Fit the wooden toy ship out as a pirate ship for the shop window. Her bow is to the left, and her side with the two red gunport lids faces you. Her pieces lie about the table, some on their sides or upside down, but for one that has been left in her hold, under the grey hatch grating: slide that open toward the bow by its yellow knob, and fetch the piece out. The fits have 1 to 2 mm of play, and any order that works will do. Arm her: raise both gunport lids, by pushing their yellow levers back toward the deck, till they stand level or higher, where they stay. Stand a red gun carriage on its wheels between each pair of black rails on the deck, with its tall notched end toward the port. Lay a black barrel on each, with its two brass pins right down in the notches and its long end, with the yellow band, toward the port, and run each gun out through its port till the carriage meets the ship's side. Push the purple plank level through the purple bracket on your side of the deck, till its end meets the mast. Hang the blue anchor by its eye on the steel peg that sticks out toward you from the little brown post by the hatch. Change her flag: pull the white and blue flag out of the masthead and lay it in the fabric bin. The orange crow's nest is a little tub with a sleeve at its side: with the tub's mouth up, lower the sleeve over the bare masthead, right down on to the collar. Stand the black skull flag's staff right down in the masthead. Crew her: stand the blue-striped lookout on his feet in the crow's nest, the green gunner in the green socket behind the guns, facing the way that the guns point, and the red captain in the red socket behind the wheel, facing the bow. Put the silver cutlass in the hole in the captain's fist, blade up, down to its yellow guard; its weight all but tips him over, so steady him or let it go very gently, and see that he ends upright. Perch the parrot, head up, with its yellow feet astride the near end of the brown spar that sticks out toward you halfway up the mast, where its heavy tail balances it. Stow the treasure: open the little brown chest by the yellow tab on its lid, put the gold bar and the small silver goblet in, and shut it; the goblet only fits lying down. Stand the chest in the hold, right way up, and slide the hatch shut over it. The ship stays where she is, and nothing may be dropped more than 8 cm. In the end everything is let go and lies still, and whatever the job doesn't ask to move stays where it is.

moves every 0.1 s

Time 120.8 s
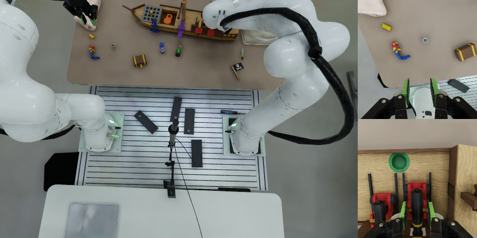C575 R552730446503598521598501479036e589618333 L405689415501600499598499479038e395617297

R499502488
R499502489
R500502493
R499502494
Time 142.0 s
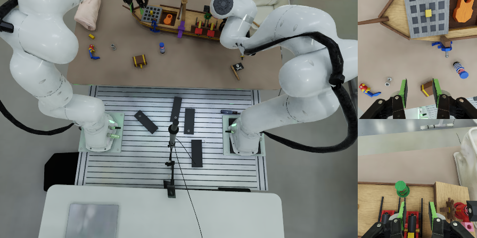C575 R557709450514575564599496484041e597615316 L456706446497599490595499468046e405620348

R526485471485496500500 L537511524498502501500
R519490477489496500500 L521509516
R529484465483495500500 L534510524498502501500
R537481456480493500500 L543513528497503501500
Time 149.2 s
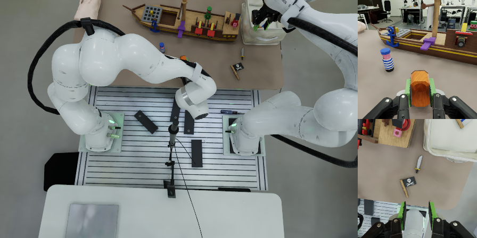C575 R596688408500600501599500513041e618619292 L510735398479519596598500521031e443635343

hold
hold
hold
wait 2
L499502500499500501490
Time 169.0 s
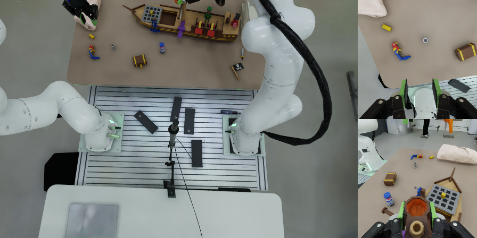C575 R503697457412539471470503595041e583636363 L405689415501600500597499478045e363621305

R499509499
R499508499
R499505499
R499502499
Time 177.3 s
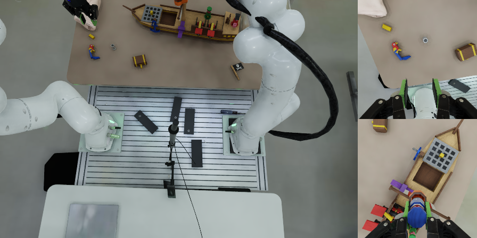C575 R503684457472596492469499595026e573633355 L405689415501600500597499478045e363621305

R501509500
R501502500
R501497499
hold
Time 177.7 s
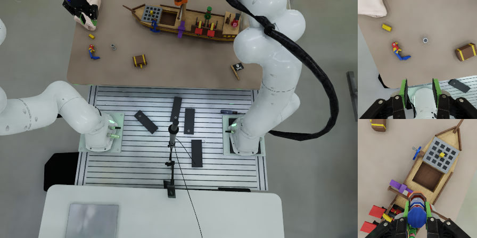C575 R503686457472596492469498595026e573632354 L405689415501600500597499478045e363621305

hold
hold
R501503500
R501506500
R501508500
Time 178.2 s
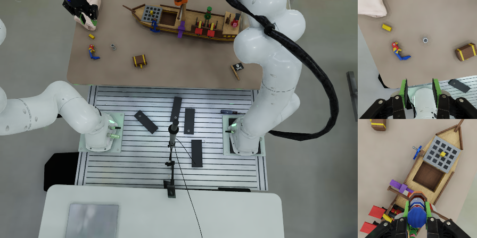C575 R503688457472596492469499595026e573632354 L405689415501600500597499478045e363621305

R500508500
R500507500
R500507500
R501507500
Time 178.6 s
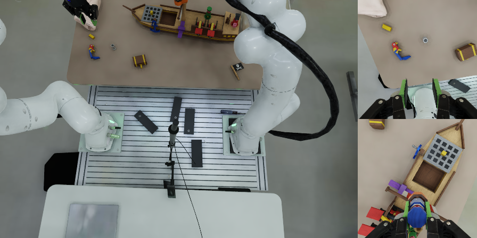C575 R503691457473596492469499595026e573632354 L405689415501600500597499478045e363621305

R500507500
R500507500
R500507500
R500505500
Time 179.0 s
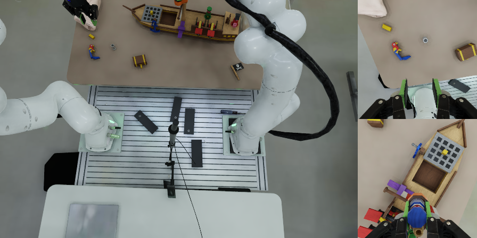C575 R504694457473596492469499595026e573632354 L405689415501600500597499478045e363621305

hold
hold
hold
hold
R500501500500499499540
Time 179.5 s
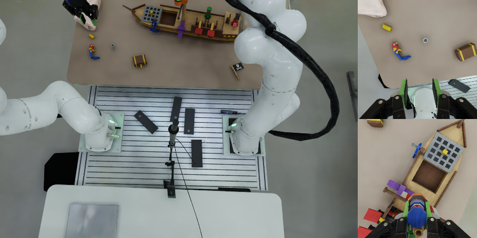C575 R504694457473596492469499595026e573632354 L405689415501600500597499478045e363621305

R500500500500499499540
R500500500500500499540
R500499501500500500538
R503488502500500500528
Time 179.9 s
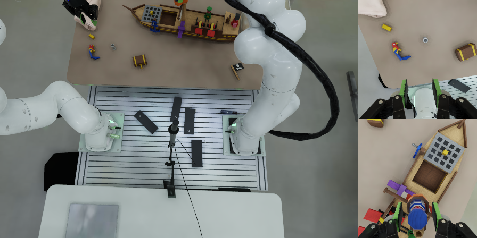C575 R503694457473596492469499595057e573632354 L405689415501600500597499478045e363621305

R505478502500500500520
R503473500500500500511
R500478497
R484496489499501503500
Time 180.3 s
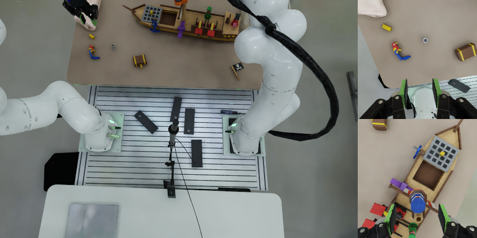C575 R504685457472596492469499595073e574632354 L405689415501600500597499478045e363621305

R471510482498501506500
R458525472497501509500
R454528466497502510500
R458528457497503513500
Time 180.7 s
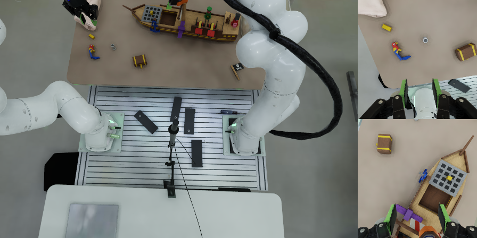C575 R489692447462592489470499595073e573629350 L405689415501600500597499478045e363621305

R463528452497503514500
R472529448496502516500
R474530447495502517500
R477535449495503516500
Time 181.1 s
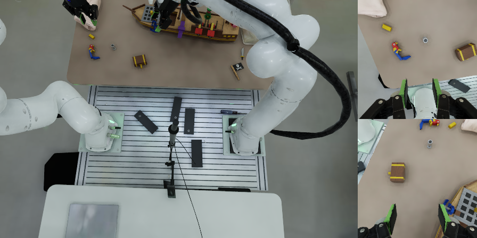C575 R473706424440579485475500597073e577623339 L405689415501600500597499478045e363621305

R479539452496502514500
R480544458497502513500
R482547464497502512500
R485544475498501508500
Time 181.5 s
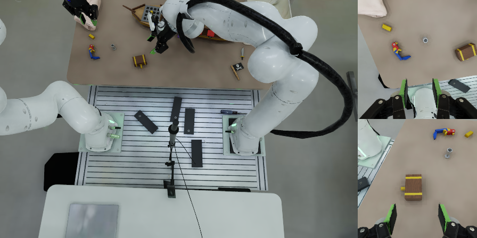C575 R467723408428568483477500597073e576622336 L405689415501600500597499478045e363621305

R484538483498501506500
R486524493499501503500
R489518497
R494506500
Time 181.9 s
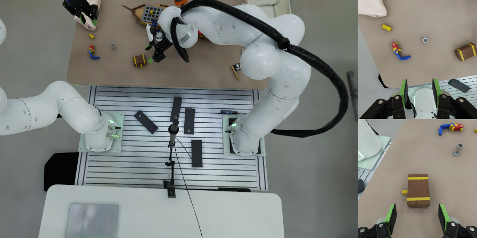C575 R462735403425564482478501597073e571626341 L405689415501600500597499478045e363621305

R497501500
hold
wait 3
R495506499
R490513499
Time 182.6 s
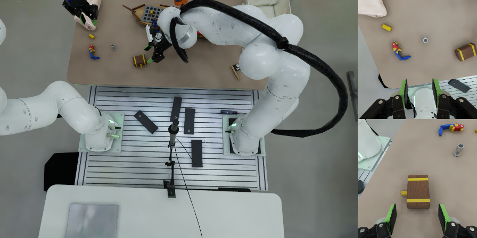C575 R461736403425564482478501597073e570626341 L405689415501600500597499478045e363621305

R486519498
R486519499
R489514498
R491511499
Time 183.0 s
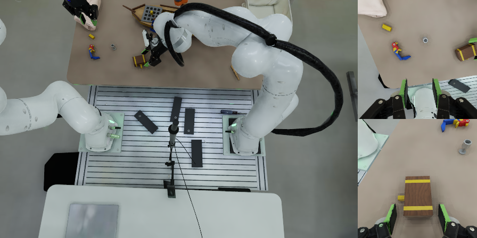C575 R456743402425564482477501597073e566630345 L405689415501600500597499478045e363621305

R493508499
R495506500
R497503500
R498501501
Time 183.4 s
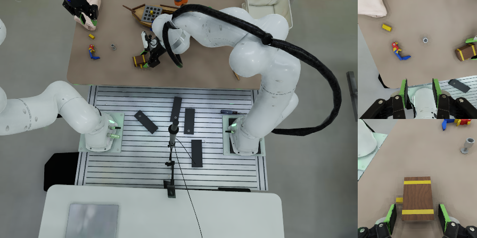C575 R454746402425564482478501597073e564631346 L405689415501600500597499478045e363621305

hold
hold
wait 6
R500500500500500500460 L486497496500498500500
R500500500500500500460 L473494493500496500500
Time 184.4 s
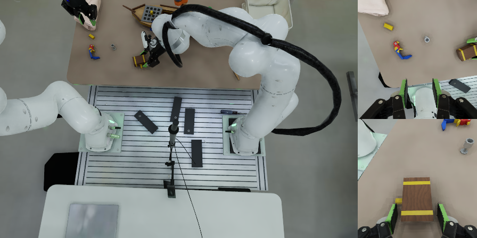C575 R454746402425564482478501597065e564632346 L402689415500600500598500480045e363621303

R500500500500500500460 L450488487500493500500
R500500500500500500460 L438486483500492500500
R500500500500500500460 L439487483500492500500
R500500500500500500460 L448489486500493499500
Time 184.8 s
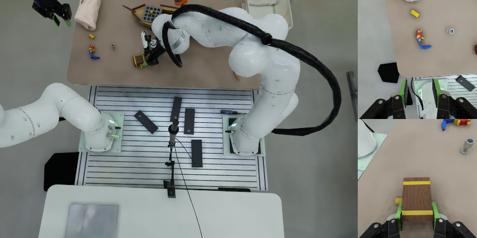C575 R454746402425564482478501597047e564631346 L378683409500600500600500492045e360626293

R500490500501500499460 L466494492500495500500
R500479500501500499460 L477496495
R500477500504499496490 L492498497
R502485501507497493490 L497499498
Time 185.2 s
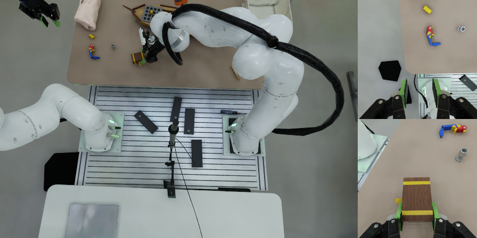C575 R453739403427567484476497597047e566629343 L370681407500600500600500495045e359627290

R501495504513496487490
R500494506518495484490
R499492506520494481490
R501494506519493480490
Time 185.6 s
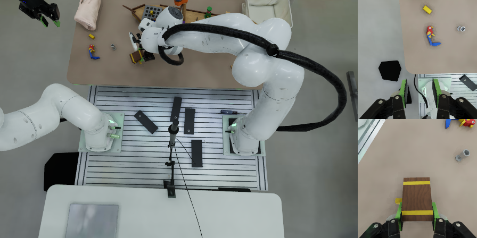C575 R452736404446584498465479591047e563628337 L370681407500600500600500495045e359627290

R502495510518493478490
R501494510517493478490
R501494510517493477490
R501493511517493478490
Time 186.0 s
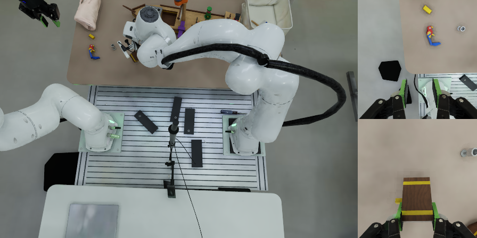C575 R452734407473595516446472580047e557629332 L370681407500600500600500495045e359627290

R501493511516493477490
R500492511515493477490
R500492511515493476490
R500491511514492476490
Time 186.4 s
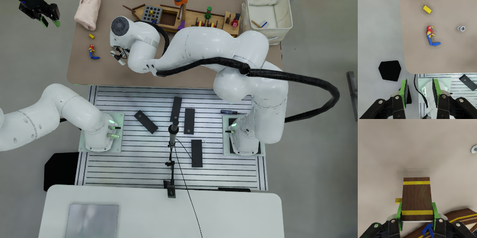C575 R452732410502594535428477566047e548635329 L370681407500600500600500495045e359627290

R500491510513493475490
R500490511512493476490
R500492510510495479490
R500493508508496482490
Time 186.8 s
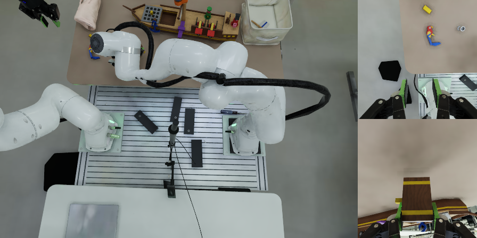C575 R451730413527583550417493556047e537645327 L370682407500600500600500495045e359627290

R501499507505497487490
R500506505503499492490
R502512504501500496490
R502513504
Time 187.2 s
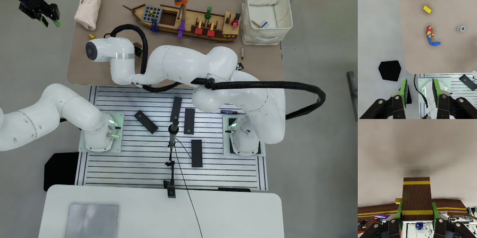C575 R451734414534578553416500554047e532651327 L370682407500600500600500495045e359627290

R502507502
R501501502
R502497501
R502497501
